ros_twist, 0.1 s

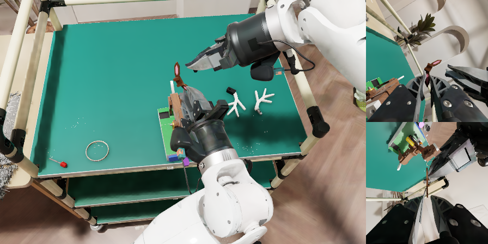R 564 -52 313, 16 79 -60, -83 43 34, 19. L 536 -42 258, 97 23 0, 11 -45 88, 10. Camera 179 6 746, 51 -5 -86, -9 -100 1

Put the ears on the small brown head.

right_twist: {linear: {x: 0.000, y: 0.000, z: 0.000}, angular: {x: 0.00, y: 0.00, z: 0.00}}
right_gripper: {position: 0.018}
left_twist: {linear: {x: 0.000, y: 0.000, z: 0.000}, angular: {x: 0.00, y: 0.00, z: 0.00}}
left_gripper: {position: 0.000}
